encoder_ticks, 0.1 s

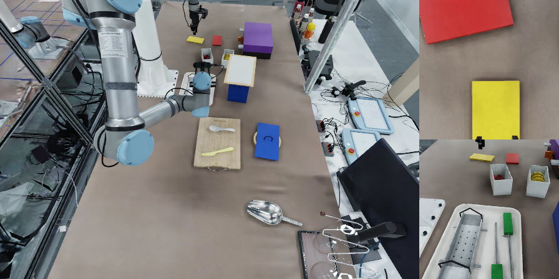R joints 34 -84 104 -20 127 -4, 323 -197 176, -7 70 -71, 100 9 -1, 45. L joints -18 -59 -118 -137 -102 -65, 197 532 72, 0 0 -100, -23 -97 0, 36. Camera 419 -1121 994, -3 57 -82, 100 7 1
2437,1093,3228,1822,3493,2001,45,1847,1371,704,485,890,1312,36

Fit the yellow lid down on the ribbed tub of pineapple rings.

2437,1093,3228,1822,3493,2001,45,1858,1349,736,476,898,1305,77
